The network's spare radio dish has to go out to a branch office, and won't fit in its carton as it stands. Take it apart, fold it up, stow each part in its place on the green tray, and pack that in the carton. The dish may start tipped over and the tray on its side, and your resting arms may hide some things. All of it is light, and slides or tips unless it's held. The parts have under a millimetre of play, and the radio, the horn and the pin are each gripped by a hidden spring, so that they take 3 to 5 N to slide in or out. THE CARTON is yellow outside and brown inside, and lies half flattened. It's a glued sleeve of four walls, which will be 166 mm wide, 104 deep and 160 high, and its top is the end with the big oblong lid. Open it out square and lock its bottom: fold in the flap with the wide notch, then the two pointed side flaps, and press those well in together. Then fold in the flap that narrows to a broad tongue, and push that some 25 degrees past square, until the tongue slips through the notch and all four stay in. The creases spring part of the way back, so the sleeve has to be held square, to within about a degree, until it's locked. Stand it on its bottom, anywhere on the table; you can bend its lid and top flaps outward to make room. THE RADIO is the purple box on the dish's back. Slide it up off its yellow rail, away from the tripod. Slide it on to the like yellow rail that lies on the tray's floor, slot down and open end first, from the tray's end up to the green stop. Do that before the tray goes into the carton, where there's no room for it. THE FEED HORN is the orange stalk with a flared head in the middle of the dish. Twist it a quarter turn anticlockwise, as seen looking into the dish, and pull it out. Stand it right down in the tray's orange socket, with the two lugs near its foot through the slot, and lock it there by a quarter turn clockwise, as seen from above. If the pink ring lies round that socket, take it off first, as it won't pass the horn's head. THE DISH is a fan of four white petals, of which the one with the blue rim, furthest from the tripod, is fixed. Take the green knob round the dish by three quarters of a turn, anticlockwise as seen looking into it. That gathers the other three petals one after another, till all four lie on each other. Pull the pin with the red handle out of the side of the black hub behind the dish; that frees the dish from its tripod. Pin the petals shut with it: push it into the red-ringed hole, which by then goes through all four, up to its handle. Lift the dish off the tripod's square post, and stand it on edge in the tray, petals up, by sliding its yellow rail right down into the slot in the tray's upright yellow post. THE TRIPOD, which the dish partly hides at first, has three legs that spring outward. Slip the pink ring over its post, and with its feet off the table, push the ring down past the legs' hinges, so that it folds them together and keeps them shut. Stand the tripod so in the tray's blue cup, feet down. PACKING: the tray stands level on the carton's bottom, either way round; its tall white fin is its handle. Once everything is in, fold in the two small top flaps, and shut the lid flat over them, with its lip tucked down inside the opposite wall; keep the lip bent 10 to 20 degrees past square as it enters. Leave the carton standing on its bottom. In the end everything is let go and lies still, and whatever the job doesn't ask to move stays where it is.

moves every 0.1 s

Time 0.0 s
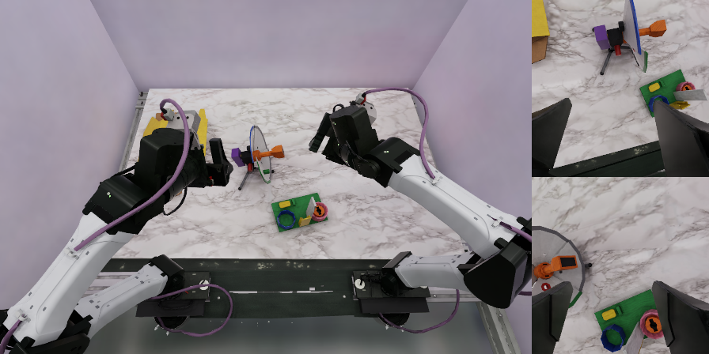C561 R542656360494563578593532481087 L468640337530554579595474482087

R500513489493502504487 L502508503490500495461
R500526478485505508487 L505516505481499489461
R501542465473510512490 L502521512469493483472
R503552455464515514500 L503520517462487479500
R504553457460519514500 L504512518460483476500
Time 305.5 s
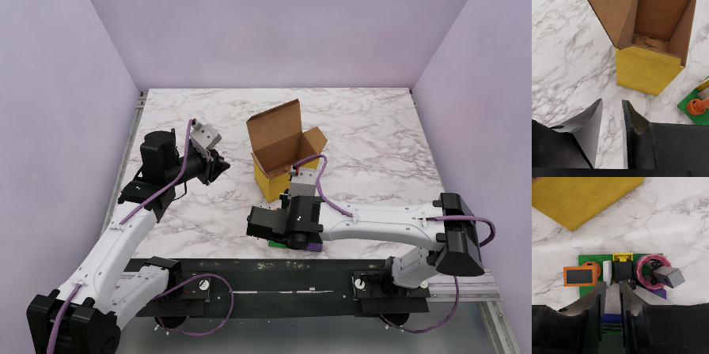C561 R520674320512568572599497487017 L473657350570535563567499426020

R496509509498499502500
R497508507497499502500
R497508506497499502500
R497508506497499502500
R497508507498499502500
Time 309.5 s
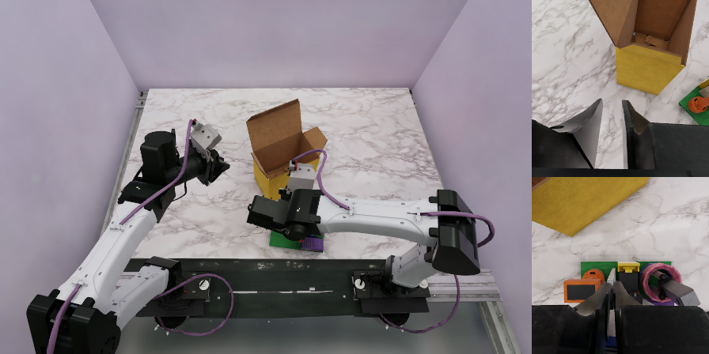C561 R520678324511571570599497486006 L473657350569536563567499426020

R523446507498495495495
R528438512498494496495
R532430514498493498495
R530427513498491499495
R527429510497488499495
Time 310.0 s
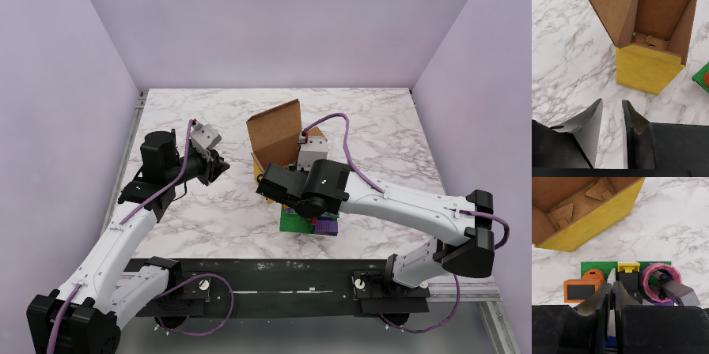C561 R526656330512569571599494490006 L473657350569536563567499426020

R521432509495484498495
R516435510494480498495
R504435513495474500495
R495438516496470501495
R477448524497465502495
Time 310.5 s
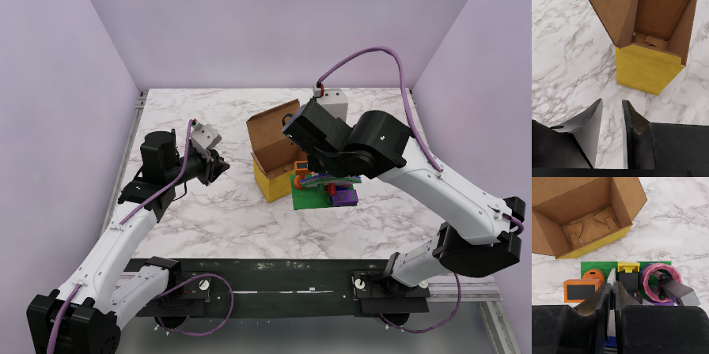C561 R530630339498570571600495507006 L473657350569536563567499426020

R462458532499462503495
R454478539500467504495
R451489543501472505495
R452500545502478507495
R454502546503482508495
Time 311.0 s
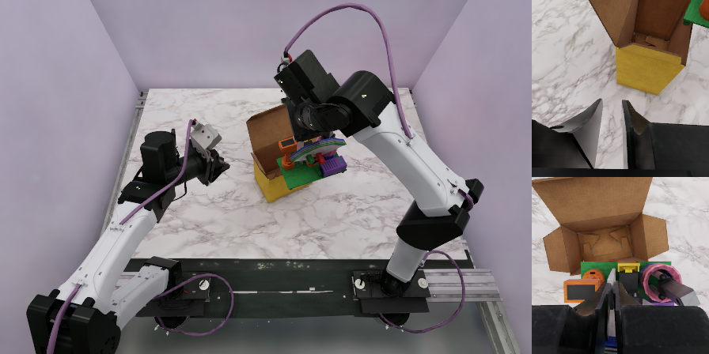C561 R520629354486574566595492530006 L473657350569536563567499426020

R460500541504485510495
R464494537505487511495
R470486528506489512495
R475480522507490512495
R480476514507492512495
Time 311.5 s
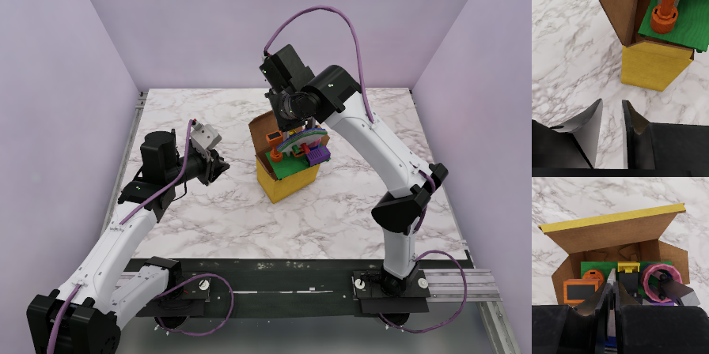C561 R511638366482576562592492537006 L473657350569536563567499426020

R484474508507492512495
R485473506507493512495
R486473505507493512495
R487474505506494511495
R488474504506494511495
